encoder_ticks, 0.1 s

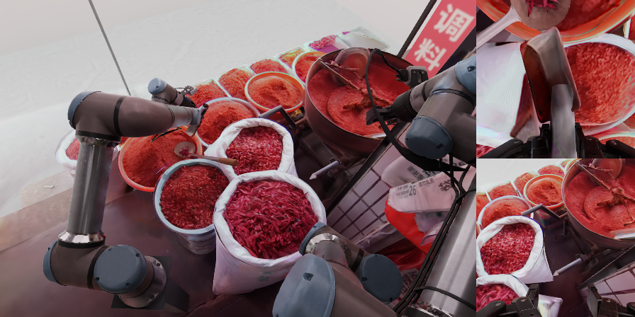R joints 54 -123 114 -100 -72 145, 396 -361 720, 43 6 -90, 6 -100 -4, 58. L joints 83 -32 77 -157 -118 58, 808 248 263, 26 -51 -82, 93 36 7, 31. Camera -133 48 1297, 55 0 -84, 3 -100 3
2664,647,3342,906,1227,3697,58,2993,1689,2929,263,707,2712,31

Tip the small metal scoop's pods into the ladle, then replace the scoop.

2664,647,3342,906,1227,3697,58,2898,1565,2972,387,839,2577,0
